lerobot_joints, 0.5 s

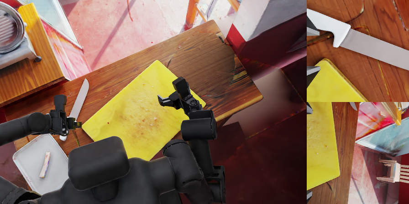R joints 22 -13 -26 -152 -1 70 42, 364 -311 236, 79 26 -56, 32 -95 0, 107. L joints 85 135 49 -107 136 20 37, 376 155 62, 13 -15 -98, -22 -97 11, 51. Camera -57 -114 1370, 32 -10 -94, -30 -96 0
{"right_j1.pos": 21.8, "right_j2.pos": -13.1, "right_j3.pos": -26.1, "right_j4.pos": -152.3, "right_j5.pos": -1.3, "right_j6.pos": 69.6, "right_j7.pos": 41.9, "right_grip.pos": 100, "left_j1.pos": 85.2, "left_j2.pos": 135.2, "left_j3.pos": 48.7, "left_j4.pos": -107.1, "left_j5.pos": 135.5, "left_j6.pos": 19.5, "left_j7.pos": 37.0, "left_grip.pos": 47}

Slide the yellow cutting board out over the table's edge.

{"right_j1.pos": 21.8, "right_j2.pos": -13.1, "right_j3.pos": -26.1, "right_j4.pos": -152.3, "right_j5.pos": -1.3, "right_j6.pos": 69.6, "right_j7.pos": 41.9, "right_grip.pos": 100, "left_j1.pos": 94.7, "left_j2.pos": 135.1, "left_j3.pos": 54.1, "left_j4.pos": -113.3, "left_j5.pos": 147.5, "left_j6.pos": -1.4, "left_j7.pos": 42.9, "left_grip.pos": 79}
